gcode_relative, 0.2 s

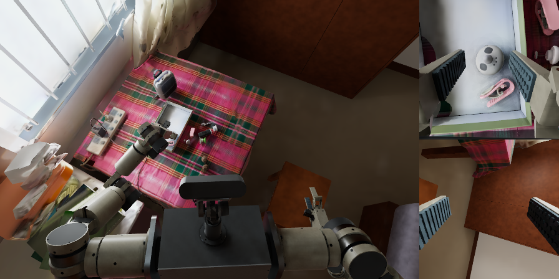R 212 -448 96, 92 0 -39, 39 1 92, 76. L 542 187 56, 33 -18 -93, -53 -85 -2, 48. Camera 44 17 1248, 36 -2 -93, -4 -100 1

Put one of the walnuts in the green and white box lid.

T2 G91 G1 X0.5 Y0.6 Z11.3 A0.0 B0.0 C0.0 S47.0
